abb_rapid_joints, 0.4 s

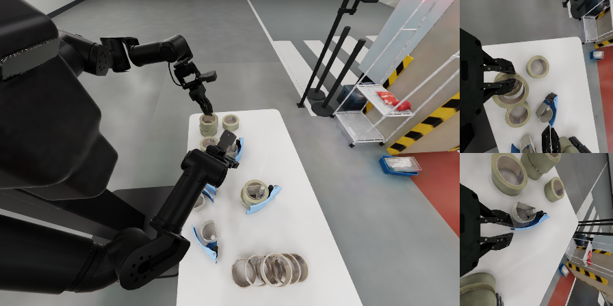R joints -37 -10 61 -89 -56 57 -26, 459 144 44, 44 46 -78, 72 -69 0, 18. L joints 25 60 28 -121 73 79 7, 353 428 114, 38 -10 -92, -22 -98 1, 12. Camera 403 -301 717, 5 60 -80, 100 -7 0
T_ROB_R: MoveAbsJ [-37.2,-9.8,61.2,-88.6,-56.3,56.7,-25.9], vmax, fine, tool0;
T_ROB_R: g_MoveTo 18.3;
T_ROB_L: MoveAbsJ [25.2,60.4,28.2,-120.7,73.0,78.9,6.8], vmax, fine, tool0;
T_ROB_L: g_MoveTo 11.9;

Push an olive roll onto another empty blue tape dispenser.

T_ROB_R: MoveAbsJ [-39.1,-7.8,64.4,-83.1,-56.4,52.8,-24.5], vmax, fine, tool0;
T_ROB_R: g_MoveTo 0.0;
T_ROB_L: MoveAbsJ [9.0,49.4,10.1,-117.6,116.4,63.1,67.7], vmax, fine, tool0;
T_ROB_L: g_MoveTo 0.0;
